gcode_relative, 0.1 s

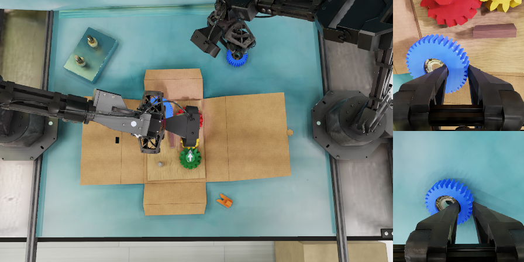R 240 -143 25, -16 -16 -97, 72 66 -23, 14. L 2 76 74, 22 -2 -97, -97 7 -23, 24. Camera -160 -29 823, 18 0 -98, 0 -100 0

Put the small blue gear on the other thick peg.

T1 G91 G1 X0.0 Y0.0 Z0.0 A0.0 B0.0 C0.0 S0.0
T2 G91 G1 X0.0 Y0.0 Z-1.8 A0.0 B0.0 C0.0 S0.0
